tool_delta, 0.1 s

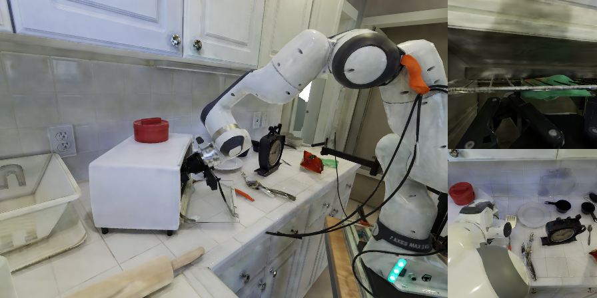R -196 351 683, -86 45 -24, 27 -1 -96, 70. Camera 424, 2 30 95, 100 -7 0

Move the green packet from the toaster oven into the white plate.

R489505467501492500461
